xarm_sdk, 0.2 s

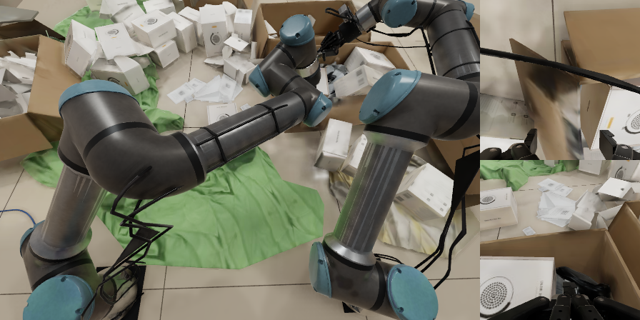R 832 -343 199, 4 64 -77, 99 -10 -4, 0. L 606 -293 193, 14 -47 -87, 98 -5 19, 73. Camera 69 1 751, 46 -2 -89, -3 -100 1
right.set_servo_cartesian([831.6, -342.8, 199.0, -177.2, -39.8, 82.2])
right.set_gripper_position(0)
left.set_servo_cartesian([605.6, -293.0, 192.8, 167.9, 26.9, 81.8])
left.set_gripper_position(711)

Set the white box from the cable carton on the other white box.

right.set_servo_cartesian([829.6, -341.7, 188.4, -177.1, -39.8, 82.1])
left.set_servo_cartesian([606.8, -293.1, 179.5, 167.9, 26.9, 81.8])
left.set_gripper_position(714)
